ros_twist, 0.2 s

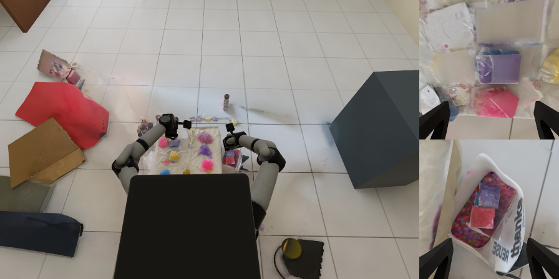R 504 -167 283, 41 -1 -91, 21 -97 11, 64. L 549 175 335, 5 0 -100, -100 -2 -5, 71. Camera -154 -15 1420, 52 -1 -85, -1 -100 1

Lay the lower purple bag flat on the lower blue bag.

right_twist: {linear: {x: 0.000, y: 0.000, z: 0.000}, angular: {x: 0.00, y: 0.00, z: 0.00}}
right_gripper: {position: 0.064}
left_twist: {linear: {x: -0.003, y: 0.001, z: -0.002}, angular: {x: 0.00, y: 0.00, z: 0.00}}
left_gripper: {position: 0.072}
